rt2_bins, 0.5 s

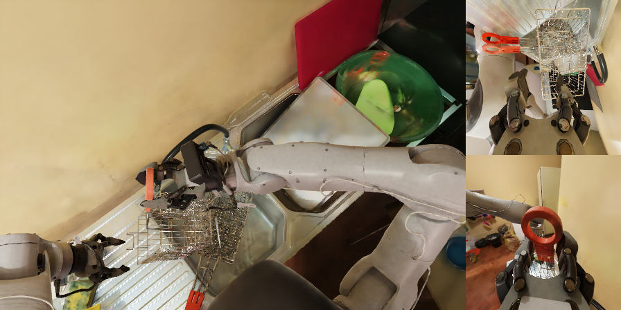R 430 16 687, 38 91 18, 92 -38 -4, 49. L 429 149 438, -21 -51 -83, 86 -50 9, 52. Camera 169 12 1305, 31 -25 -91, -63 -78 0

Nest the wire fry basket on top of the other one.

0 135 138 119 127 128 129 232 128 130 131 130 131 134 140
